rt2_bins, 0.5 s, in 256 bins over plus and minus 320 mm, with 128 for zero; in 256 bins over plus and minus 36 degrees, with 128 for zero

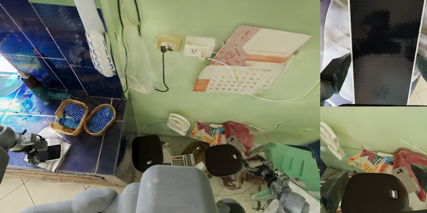R 302 -468 388, 77 27 -57, 35 -94 2, 88. L 220 634 437, 3 -9 -100, -97 -26 0, 83. Camera 33 41 1440, 46 1 -89, 8 -100 2

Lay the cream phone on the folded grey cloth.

0 128 128 128 128 128 128 0 128 128 128 129 127 128 0
